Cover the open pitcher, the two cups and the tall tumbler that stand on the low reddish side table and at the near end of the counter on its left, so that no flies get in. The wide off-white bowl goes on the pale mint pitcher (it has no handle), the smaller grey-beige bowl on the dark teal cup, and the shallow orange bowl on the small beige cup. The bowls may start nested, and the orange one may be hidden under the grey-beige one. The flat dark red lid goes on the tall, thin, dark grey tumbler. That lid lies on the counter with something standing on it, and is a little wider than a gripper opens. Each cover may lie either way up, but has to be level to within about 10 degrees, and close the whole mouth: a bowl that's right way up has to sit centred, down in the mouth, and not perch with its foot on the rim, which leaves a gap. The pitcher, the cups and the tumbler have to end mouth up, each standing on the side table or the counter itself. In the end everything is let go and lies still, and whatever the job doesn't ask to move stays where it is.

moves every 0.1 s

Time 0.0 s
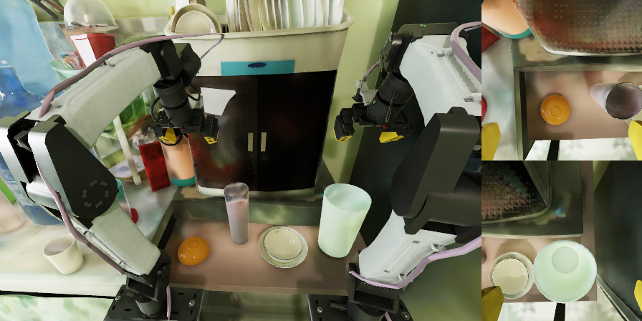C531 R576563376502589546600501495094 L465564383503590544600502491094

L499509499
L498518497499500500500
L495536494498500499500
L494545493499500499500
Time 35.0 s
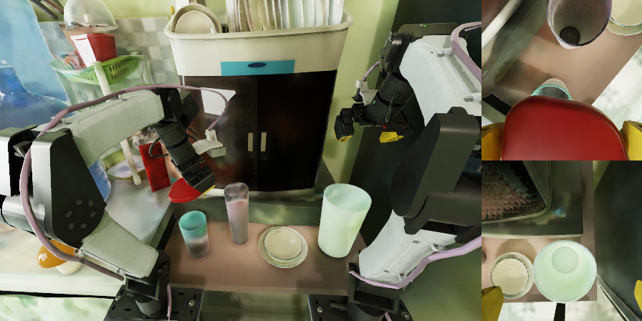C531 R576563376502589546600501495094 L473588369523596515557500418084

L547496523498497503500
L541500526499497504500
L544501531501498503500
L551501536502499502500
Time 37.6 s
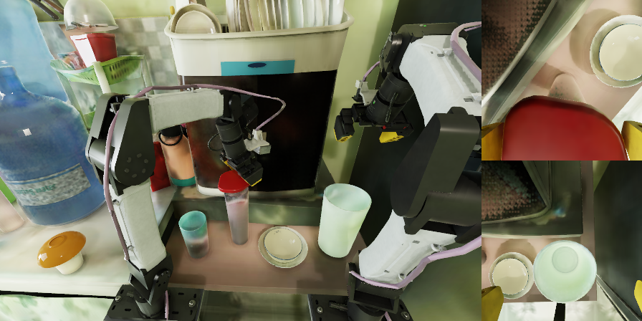C531 R576563376502589546600501495094 L500597384518597513555501416084

L501522502
L503516504
L503510505503500497500
L504504506503500497500
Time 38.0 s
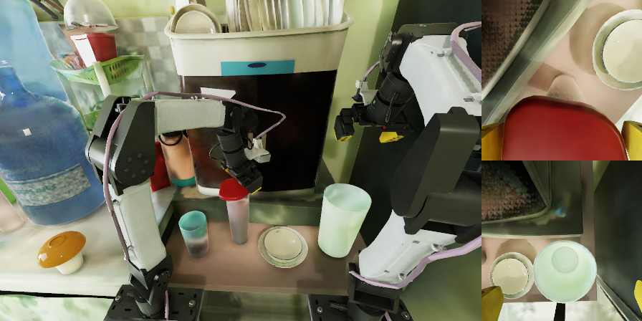C531 R576563376502589546600501495094 L500602384519597513555501416084

L501505503
L501505503
L501505503
L501505502
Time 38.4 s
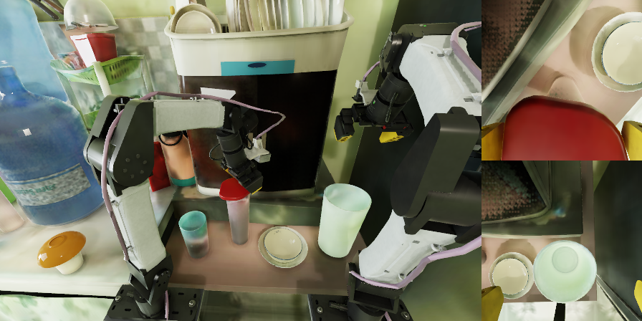C531 R576563376502589546600501495094 L500602384520597514555501416084

L500505502
L500505502
L499505502
L499505502
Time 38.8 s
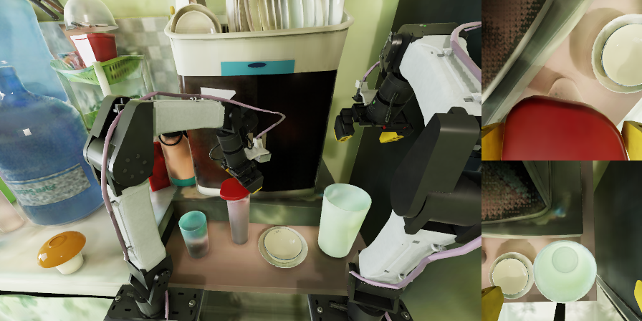C531 R576563376502589546600501495094 L500602384520597514555501416084

L499505501
L499505501
L498505501
L498505500
L498505500
L498505500
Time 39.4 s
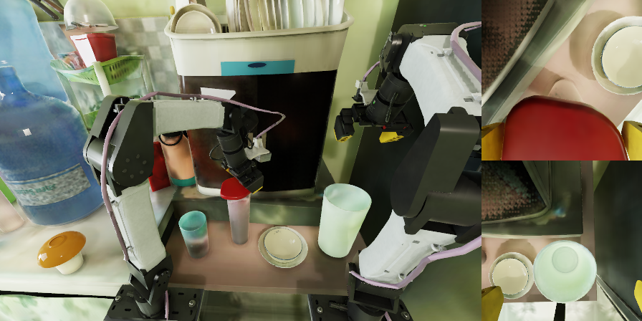C531 R576563376502589546600501495094 L501602384521597515555501416084

L498505500499500501514
L498505500499500501511
L497505499499500502508
hold
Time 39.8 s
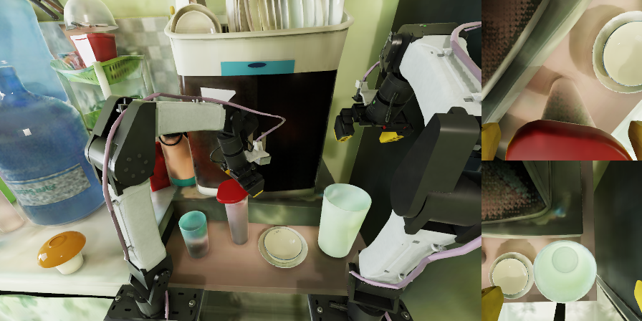C531 R576563376502589546600501495094 L500605384520597513555501416093

L500497501
L500496501
L500496501
L501497501
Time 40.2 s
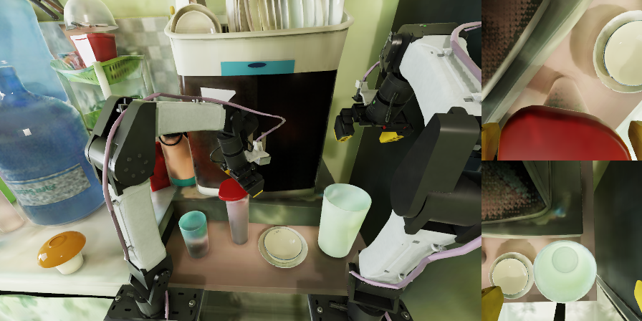C531 R576563376502589546600501495094 L500605384519597514555501416093

L501497501
L501497501
L501497501
L501497501
L501497501
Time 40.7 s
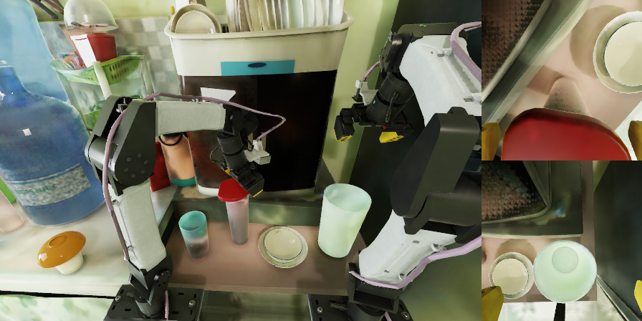C531 R576563376502589546600501495094 L500604384519597514555501416093

hold
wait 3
L500497500
L500495500
L499490500
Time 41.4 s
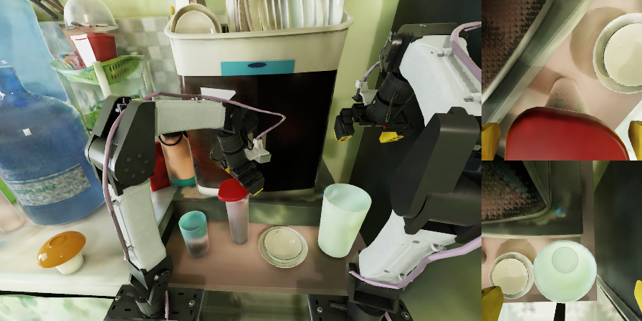C531 R576563376502589546600501495094 L500603384520597514555501416093

L499487499
L497481497
L496477495498500501500
L482473492498497501500
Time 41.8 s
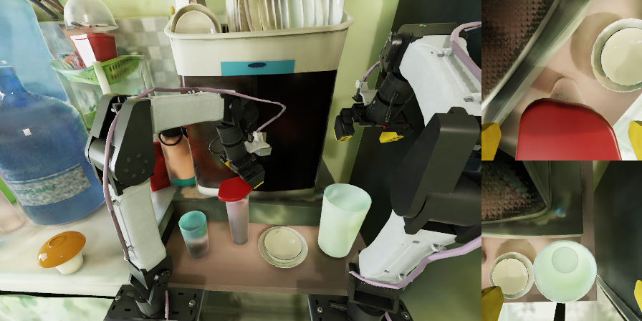C531 R576563376502589546600501495094 L501596385520597515555502416093

L469471490498495501500
L459475488498494501500
L457475488500494500500
L455477488501496499500
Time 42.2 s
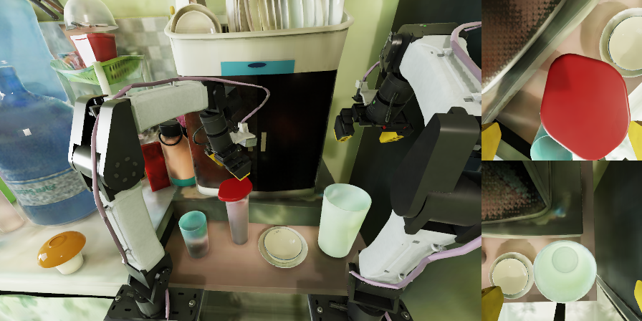C531 R576563376502589546600501495094 L489589384518597516562502421093

L452481487501496500500
L440487487500495500500
L431492485498494500500
L432500485497493500500
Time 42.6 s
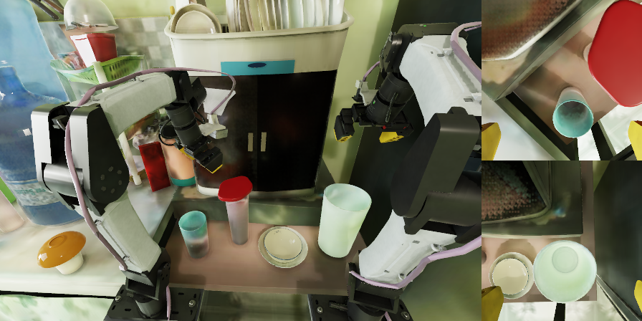C531 R576563376502589546600501495094 L467583383515597521571505430093

L441504486497494499500
L453508488497498499500
L457508491498499498500
L449508493498497498500
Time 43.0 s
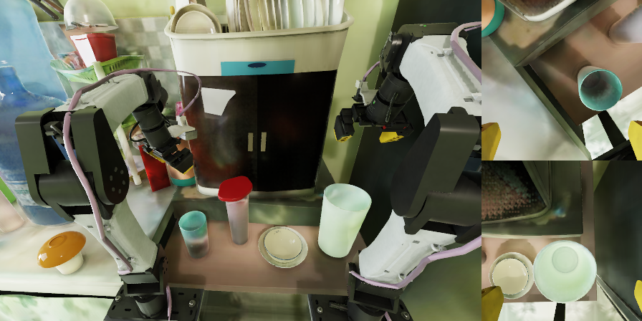C531 R576563376502589546600501495094 L447583382511597522578505438093

L440509494499495498500
L432511496499493497500
L430513499498492497500
L437511503499492496500
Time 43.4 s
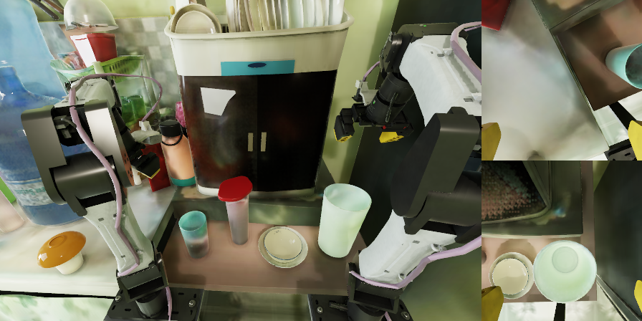C531 R576563376502589546600501495094 L422586381508598521587503452093

L444507506501492496500
L460504506502495497500
L471503505503497497500
L488502504503500497500
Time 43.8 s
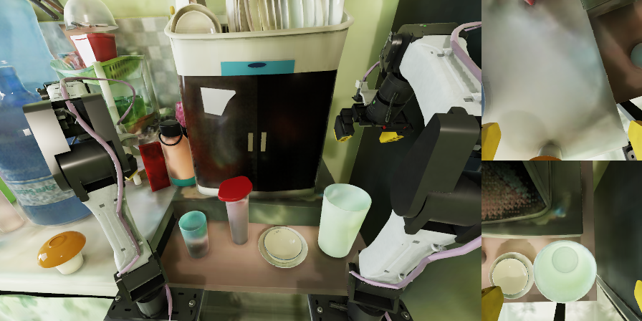C531 R576563376502589546600501495094 L407588381506598521591503460093

L497501504503501497500
L502500504503502497500
L503500504502501497500
L503500504502501497500
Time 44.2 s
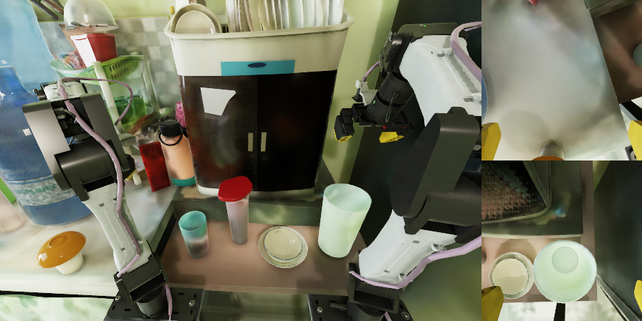C531 R576563376502589546600501495094 L406588381507597521591503459093

L503501504502501497500
L503501503502501497500
L502501502
hold
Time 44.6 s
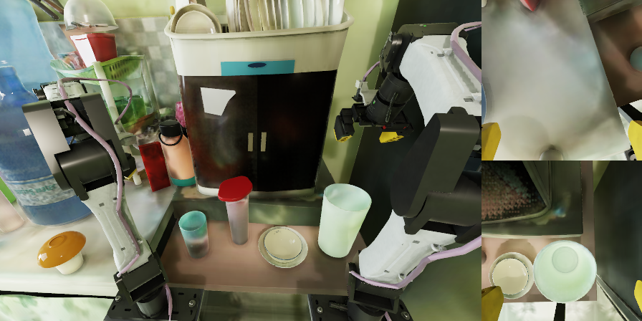C531 R576563376502589546600501495094 L407588382509597523591501459093

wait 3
L500502499
L500502499
L500502499
L500502499
L500502499
R494508496499495497495 L500502499
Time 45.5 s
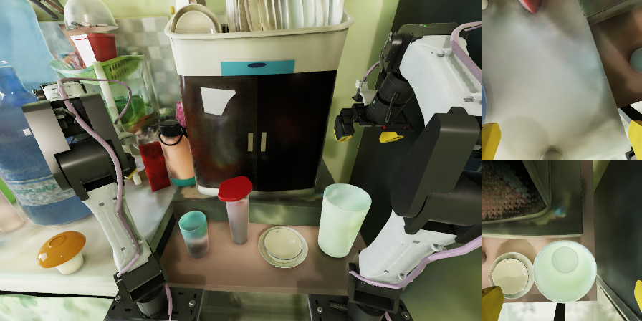C531 R576564376502589546600501495093 L407588383509597524591501459093

R488516491498490494495 L500501499
R475532483498481488486
R467541478499473483488
R459548473499468480481
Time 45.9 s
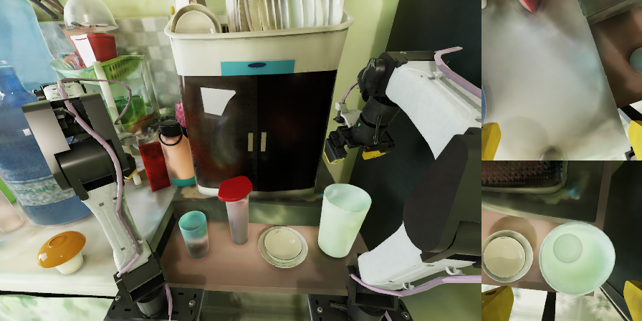C531 R566576369500591541598493516076 L407588382509597523591501459094

R458549473499466479487
R462545478499469481485
R468540483500473484491
R473534488501477486488
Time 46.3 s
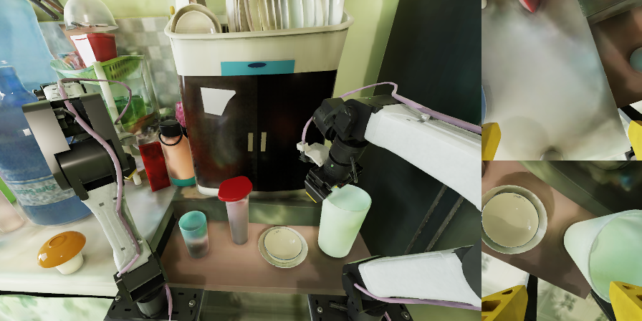C531 R552591360500593536585481548059 L407588382509597523591501459094

R474531490502479487492
R466539487502476487484
R459548485502472486488
R461551484501474488486
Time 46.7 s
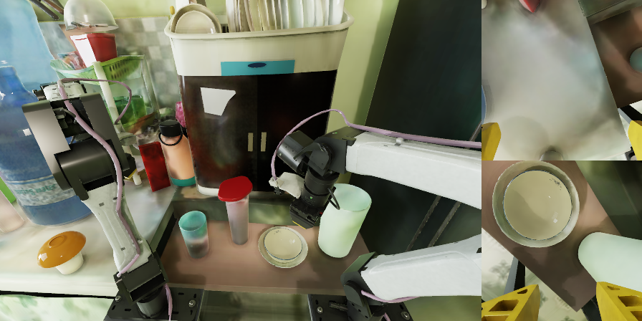C531 R538607352502594534557472577038 L407588382510597523591501459094

R466548488501479490492
R472540495502485493490
R473535498504487495494
R474540498503486495491
